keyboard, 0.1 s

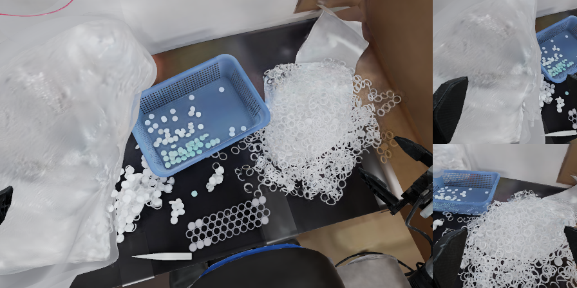R 278 528 132, -59 27 76, 79 4 61, 82. L -284 373 50, 10 61 79, 100 -5 -9, 82. Camera 705, 0 96 28, 100 0 0

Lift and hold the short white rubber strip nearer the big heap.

R> a5 f2 q1 l1 x6 L> d2 f1 w1 e1
